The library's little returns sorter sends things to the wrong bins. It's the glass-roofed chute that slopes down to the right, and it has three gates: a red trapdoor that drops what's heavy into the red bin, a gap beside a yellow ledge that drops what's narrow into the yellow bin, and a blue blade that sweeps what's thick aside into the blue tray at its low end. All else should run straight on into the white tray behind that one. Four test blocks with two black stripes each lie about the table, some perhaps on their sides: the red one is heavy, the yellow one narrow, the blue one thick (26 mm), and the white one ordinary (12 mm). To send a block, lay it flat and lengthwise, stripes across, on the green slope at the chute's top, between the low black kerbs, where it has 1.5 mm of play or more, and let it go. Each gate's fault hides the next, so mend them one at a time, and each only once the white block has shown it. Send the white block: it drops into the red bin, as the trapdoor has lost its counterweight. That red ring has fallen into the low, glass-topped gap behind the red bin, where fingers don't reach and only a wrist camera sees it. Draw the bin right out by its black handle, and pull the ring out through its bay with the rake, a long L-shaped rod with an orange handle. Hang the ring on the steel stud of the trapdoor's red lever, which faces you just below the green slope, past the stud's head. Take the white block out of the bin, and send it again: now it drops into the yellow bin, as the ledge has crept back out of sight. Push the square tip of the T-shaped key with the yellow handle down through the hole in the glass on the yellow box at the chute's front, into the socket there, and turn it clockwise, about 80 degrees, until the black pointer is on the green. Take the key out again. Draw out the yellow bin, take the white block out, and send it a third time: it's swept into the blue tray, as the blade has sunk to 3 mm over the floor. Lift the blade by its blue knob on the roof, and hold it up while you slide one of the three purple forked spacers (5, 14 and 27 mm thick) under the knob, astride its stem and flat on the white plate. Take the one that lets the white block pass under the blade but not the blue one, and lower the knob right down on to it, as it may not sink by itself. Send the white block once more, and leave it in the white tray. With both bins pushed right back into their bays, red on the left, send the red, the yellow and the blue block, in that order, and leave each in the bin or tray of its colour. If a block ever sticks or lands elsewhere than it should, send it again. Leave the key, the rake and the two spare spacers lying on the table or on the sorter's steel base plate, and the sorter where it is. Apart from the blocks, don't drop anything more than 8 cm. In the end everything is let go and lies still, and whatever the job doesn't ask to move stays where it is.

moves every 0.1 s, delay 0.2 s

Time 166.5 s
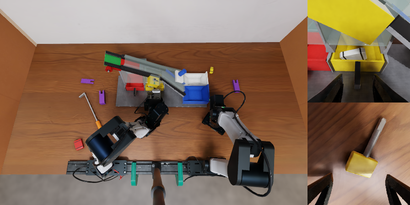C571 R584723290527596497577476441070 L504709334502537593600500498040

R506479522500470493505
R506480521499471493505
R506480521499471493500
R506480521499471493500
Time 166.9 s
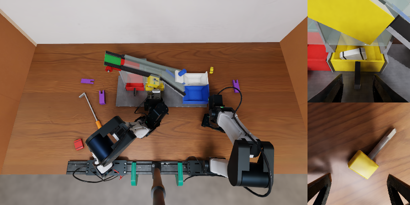C571 R584723290529596497589472463075 L504709334502537593600500498040

R505479522499470493500
R505479521499471494500
R505479521499471494505
R505479522499471494507
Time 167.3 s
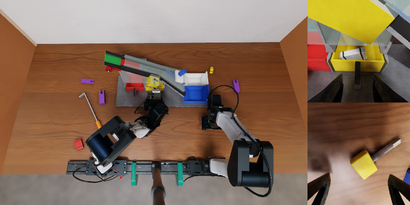C571 R584722290531595497595468495077 L504709334502537593600500498040

R505479522499471494500
R505479522498471494500
R504479522498471494500
R504480522499470494500
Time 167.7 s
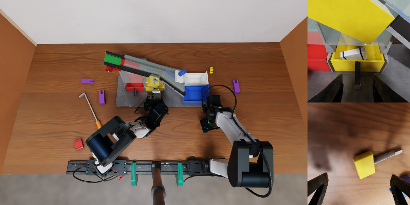C571 R584722290533594497592468523083 L504709334502537593600500498040

R504480522498471494500
R504480521498471494505
R504481521498471494505
R504481520498471494500
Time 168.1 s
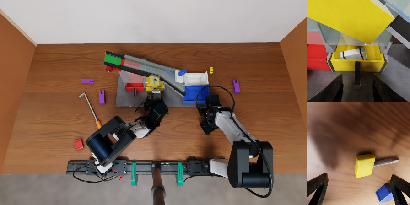C571 R584721290535594498583470547084 L504709334502537593600500498040

R503480520497471494500
R503480520497471494500
R503481520497471494500
R503481520497471494500
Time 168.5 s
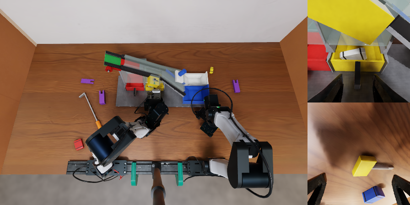C571 R584721290537593498564476573088 L504709334502537593600500498040

R503480520497471494500
R503480520497471494500
R503480519497472494500
R503481519496472494500
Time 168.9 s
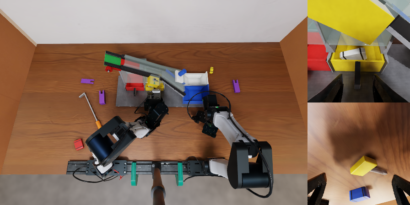C571 R584720291539592499542483589088 L504709334502537593600500498040

R503481518496472494500
R503481519496472494500
R502481519495471494500
R502481518496473495500
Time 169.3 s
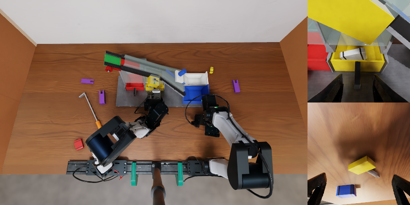C571 R584719291541591500517493598088 L504709334502537593600501498040

R502481518497474495500
R503482519500482496500
R503482518503488496500
R503483518505493496500
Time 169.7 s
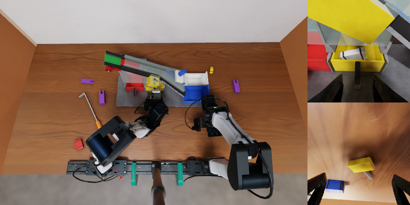C571 R584719291542591500495502600088 L504709334502537593600501498040

R502483518506496497500
R502483518507497497500
R502483518507498497500
R502486515506498498500
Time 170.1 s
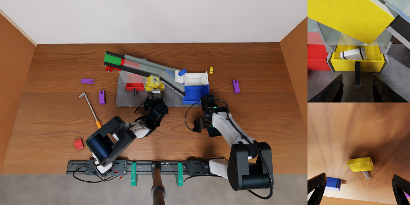C571 R584719291543590501487505599088 L504709334502537593600501498040

R502491510504499499500
R501496504
R501498502
R500499502
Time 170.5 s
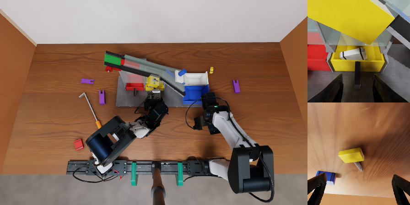C571 R585715295545589506485501599088 L504709334502537593600501498040

hold
hold
hold
hold
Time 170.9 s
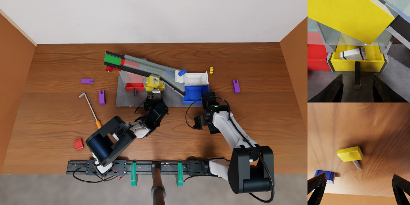C571 R585715296545589507484500599088 L504709334502537593600501498040

R507497495500506500500
R513493491500512500500
R519490487500518500500 L513499493499505502500
R522489487502521500500 L527498486496510503500
R517492490502517500500 L529497486496510503500
R515493489502516500500 L538492482497513501506
